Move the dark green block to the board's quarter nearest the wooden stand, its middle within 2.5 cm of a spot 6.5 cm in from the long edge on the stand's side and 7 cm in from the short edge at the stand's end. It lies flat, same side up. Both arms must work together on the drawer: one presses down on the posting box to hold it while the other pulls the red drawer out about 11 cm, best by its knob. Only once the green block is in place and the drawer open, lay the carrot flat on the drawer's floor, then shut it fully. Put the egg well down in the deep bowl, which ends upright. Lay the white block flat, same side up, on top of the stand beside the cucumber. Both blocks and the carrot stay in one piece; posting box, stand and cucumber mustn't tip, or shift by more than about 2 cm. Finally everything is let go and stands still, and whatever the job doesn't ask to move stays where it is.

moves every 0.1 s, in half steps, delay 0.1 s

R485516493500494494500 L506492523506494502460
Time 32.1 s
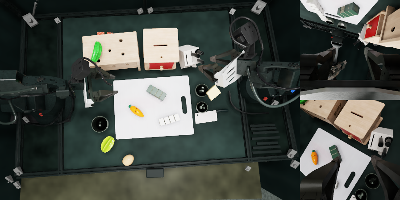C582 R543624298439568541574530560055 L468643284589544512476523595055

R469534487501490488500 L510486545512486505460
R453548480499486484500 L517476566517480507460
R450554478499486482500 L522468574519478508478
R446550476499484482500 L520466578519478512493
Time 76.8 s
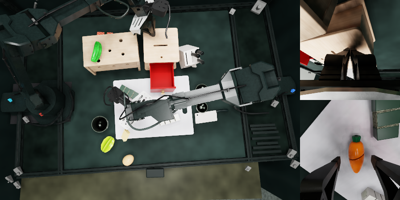C582 R482673263487599507561502580055 L503659341546583469537514592000

R502540502 L494522496498502506500
R504540504 L494522496498502506500
R504534504 L494524496500502506500
R504528504 L492524495498502506500
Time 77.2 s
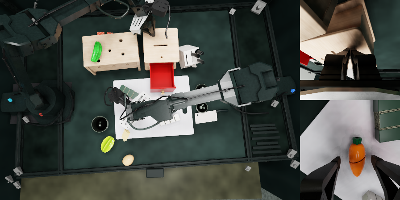C582 R482676263487599507560502580055 L503659341546583469537514592000

R504526502 L494522496498502506500
R504526502 L495522494500502506500
R504526502 L494522496500502506500
R502518502 L494524496498502506500
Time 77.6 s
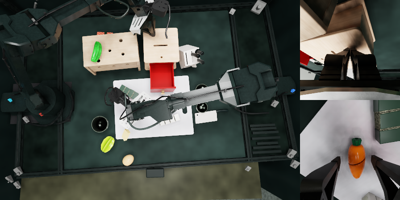C582 R482677264488599508561501579055 L503659341546583469537514592000

R502512500 L493526493498502506500
L494522496500502506500
L494524496498502506500
L494524496498502506500
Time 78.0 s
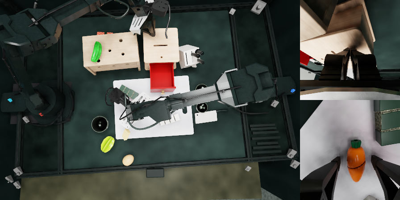C582 R483679264489599508561500579055 L503659341546583469537514592000

L494524496500502506500
L495524494498502506500
L494522496498502506500
L494522496500502506500
L495522494500502506500
L495524494498502506500
L494524496498502506500
L494522496500502506500
L492522495500502506500
L494524496498502506500
L494524496498502506500
L494524496498502506500
L494524496500502506500
L492524495498502506500
R500498500500500500495 L494524496498502506500
R500498500500500500495 L495524494498502506500
R500500500500500500492 L495522494500502506500
R500500500500500500492 L494524496500502506500
R500500500500500500492 L494522496500502506500
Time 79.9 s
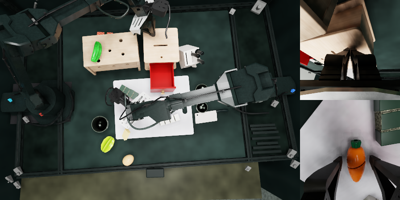C582 R483679264489599508561500579047 L503659341546583469537514592000

R500500500500500500492 L494524496498502506500
R500500500500500500492 L494524496498502506500
R500500500500500500492 L494526496497500508500
R500500500500500500492 L494524496500502506500
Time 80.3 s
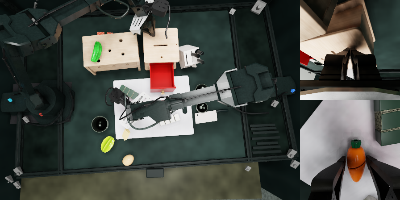C582 R483679264489599508561500579035 L503659341546583469537514592000

R500500500500500500492 L492524495498502506500
R500500500500500500494 L494524496498502506500
L494522496498502506500
L494524496500502506500
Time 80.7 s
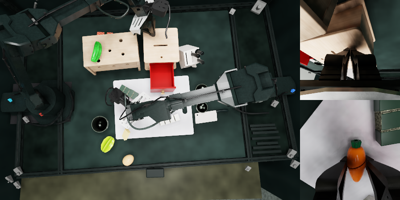C582 R483679264489599508561500579028 L503659341546583469537514592000

L494524496500500506500
R500478500500500500506 L494522496500502506500
R500452500 L494524496498502506500
R506432504500504500500 L494524496498502506500
R507418513500510502500 L494524496500502506500
R514412523500520504500 L492524495498502506500
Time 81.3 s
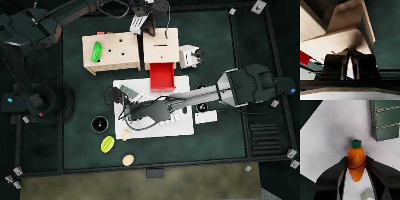C582 R484674264491599509562498578028 L503659341546583469537514592000

R520410532500528506500 L494522496498502506500
R527418544500534504500 L494522496500502506500
R530422549500536504500 L494524496500502506500
R536432551500536502500 L492524495498502506500
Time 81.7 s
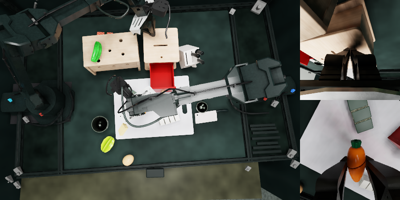C582 R487662269492599510575499566028 L503659341546583469537514592000

R542442556502538502500 L494522496500502506500
R547456558502538502500 L494524496498500506500
R549466560500536502500 L494522496500502506500
R553480564500536500500 L494524496498502506500
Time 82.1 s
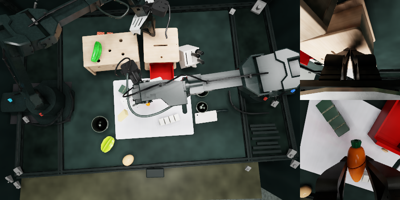C582 R493654277493599512588500547028 L503659341546583469537514592000

R553488566500536500500 L494524496498502506500
R553492564502534500500 L494522496500502506500
R549494560502532500500 L494524496500502506500
R535496541500522500500 L494522496498502506500
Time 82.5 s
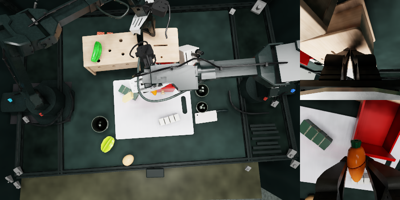C582 R501652288496599513596500527028 L503659341546583469537514592000

R533498535500518500500 L494524496498502506500
R531500533500518500500 L493524493498502506500
R531498533500518500500 L494522496500500506500
R528498530500516500500 L494522496500500506500
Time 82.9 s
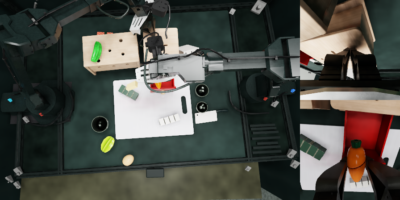C582 R506652294498599514599500514028 L503659341546583469537514592000

R520498520502510498500 L494524496498500506500
R517506513502506498500 L494524496498502506500
R515510511500504498500 L494524496498502506500
R515512511500506500500 L494522496498502506500
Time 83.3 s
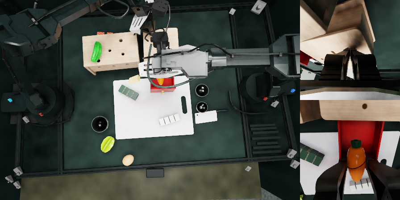C582 R509652297499599514600500508028 L503659341546583469537514592000

R515510513500506500500 L494522496498502506500
R515512513500506500500 L495524494500502506500
R517510513500506498500 L494524496500502506500
R513506509 L495522494498502506500
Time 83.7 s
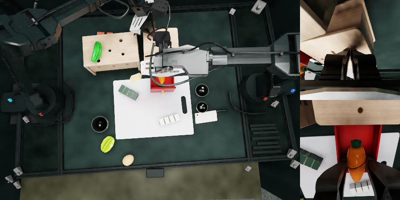C582 R510654299499599514600501505028 L503659341546583469537514592000

R509502507 L494524496498502506500
R508502503 L494522496498502506500
R508502503 L495524494498502506500
R508502503 L495524494498502506500
R508502503 L492524495498502506500
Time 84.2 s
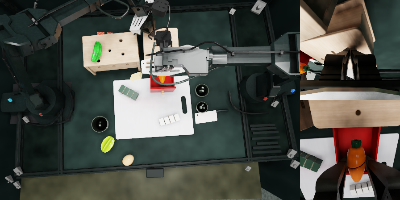C582 R510655300499599514600500504028 L503659341546583469537514592000

R506500500 L494522496498502506500
L494522496500502506500
L495524494498502506500
L494522496498502506500
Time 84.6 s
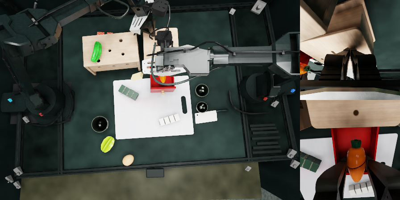C582 R511655300499599514600500504028 L503659341546583469537514592000

L494522496498500506500
L494522496500502506500
L492524495498502506500
R500512500 L494524496498502506500
R502524500 L494524496498502506500
R500538500 L494524496498502506500
R498550502 L492524495498502506500
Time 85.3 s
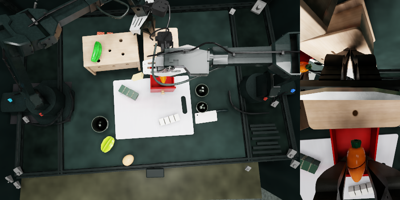C582 R512657300499599514600500504028 L503659341546583469537514592000

R498560500 L495524494498502506500
R500568500 L494524496498502506500
R500552498 L495522494498502506500
R500548500 L494522496498502506500
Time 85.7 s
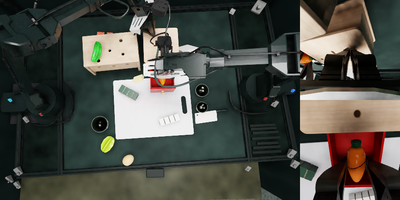C582 R511664300498599514600501504028 L503659341546583469537514592000

R500548500 L494522496498502506500
R500550500 L494524496498500506500
R502538500 L495524494497502508500
R500532500 L494522496498502506500
